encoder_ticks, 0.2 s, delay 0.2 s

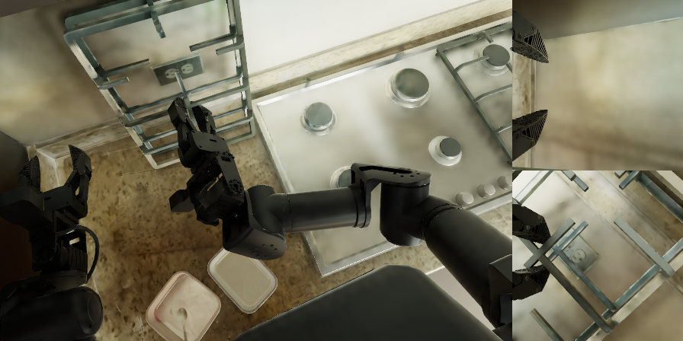R joints -40 -13 77 -95 118 40 71, 553 40 225, 98 0 -22, 15 70 69, 29. L joints 9 21 10 -127 24 36 8, 550 333 205, 97 4 -23, 4 -100 -4, 67. Camera 170 26 812, 30 -11 -95, -35 -94 0
1593,1900,2929,965,3388,2507,2858,29,2153,2290,2159,607,2324,2462,2138,67

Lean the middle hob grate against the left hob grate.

1593,1907,2927,988,3377,2513,2839,0,2153,2290,2159,607,2324,2462,2138,66
